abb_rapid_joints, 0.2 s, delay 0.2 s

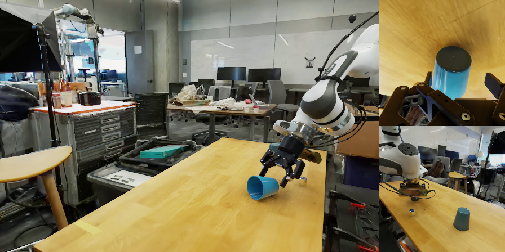R joints 84 -42 -108 -165 8 182 -97, 402 30 51, 32 54 -78, -85 52 1, 88. Camera 249 816 400, 50 -84 -21, -86 -51 0
MoveAbsJ [84.3,-41.8,-107.7,-164.8,7.7,182.1,-96.6], vmax, fine, tool0;
g_MoveTo 87.6;

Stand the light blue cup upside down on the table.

MoveAbsJ [97.6,-43.3,-116.0,-160.6,9.2,186.9,-96.0], vmax, fine, tool0;
